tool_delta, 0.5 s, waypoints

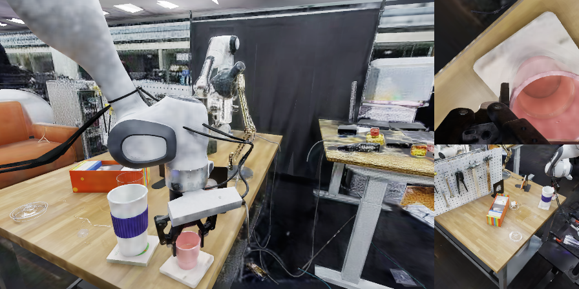R -58 381 407, 0 100 0, -90 0 -43, 63. Camera 438, 1 30 95, 100 -3 0

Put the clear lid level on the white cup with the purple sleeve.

R500500492500500500523
